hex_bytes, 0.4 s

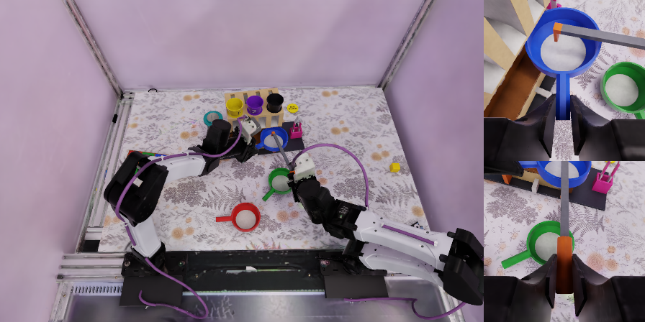R 152 820 415, -24 36 90, 93 -16 32, 18. L 28 847 548, 78 41 47, 52 -1 -86, 16. Camera 967, -2 86 50, 100 2 0

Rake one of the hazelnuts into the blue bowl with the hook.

7EE8057FD8017FF7EAFFF800800800800800800FFF
